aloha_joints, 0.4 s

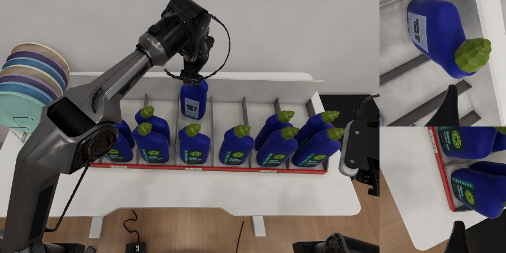R joints -17 48 -43 9 66 -96, 179 -328 313, 38 -1 -93, 90 -25 37, 60. L joints -41 133 -137 12 73 -112, 452 -29 284, 41 -15 -90, 84 -32 43, 70. Camera 1 4 725, 51 -1 -86, -1 -100 1
[-0.715, 2.326, -2.386, 0.208, 1.271, -1.957, 0.70, -0.305, 0.832, -0.743, 0.154, 1.150, -1.673, 0.60]

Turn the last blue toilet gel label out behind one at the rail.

[-0.723, 2.333, -2.393, 0.227, 1.279, -1.968, 0.70, -0.302, 0.832, -0.732, 0.158, 1.157, -1.670, 0.60]
